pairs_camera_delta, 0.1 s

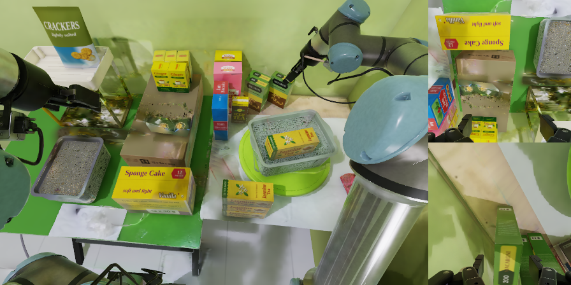R 296 -258 870, -27 31 91, -60 69 -41, 60. L -292 -77 478, 6 9 99, -100 -2 6, 87. Camera 771, -4 -53 -85

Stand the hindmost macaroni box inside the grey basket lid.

R: position x=-15 y=-15 z=+0 rotation rx=-0.3 ry=+0.0 rz=+0.1 grip=-1 | L: grip=+1
